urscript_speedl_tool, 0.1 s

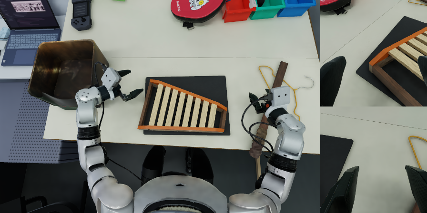R 312 614 197, -17 52 84, 98 0 20, 57. L -141 548 233, 76 39 51, 56 -2 -83, 82. Camera 701, -8 97 24, 100 9 0

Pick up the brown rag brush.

speedl(in_tool([-0.130, 0.106, -0.047, -0.83, -0.58, 0.68]), a=5) # right
rq_move(81) # right
speedl(in_tool([0.000, 0.000, 0.000, 0.00, 0.00, 0.00]), a=5) # left
rq_move(0) # left
